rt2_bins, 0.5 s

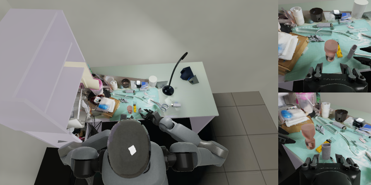R 445 -62 50, 63 53 -57, 65 -76 0, 46. L 401 51 88, 66 -12 -74, -17 -99 0, 50. Camera -114 -34 1335, 50 -1 -86, -5 -100 -2

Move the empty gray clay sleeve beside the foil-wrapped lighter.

0 136 137 121 128 128 126 143 128 128 128 128 128 128 131
